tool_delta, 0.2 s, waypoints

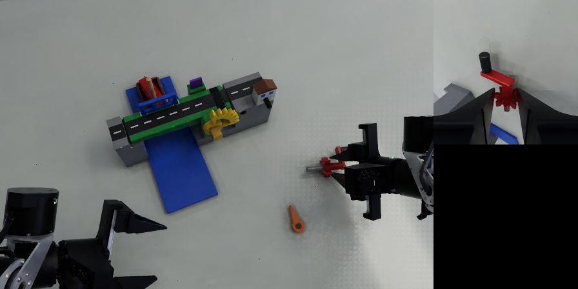R 230 609 237, -41 80 44, 10 52 -85, 30. L -97 546 67, 78 60 16, 20 -49 85, 82. Camera 636, 0 91 42, 100 0 0

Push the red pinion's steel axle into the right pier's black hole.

R501501501499500500470 L500500500500500500501
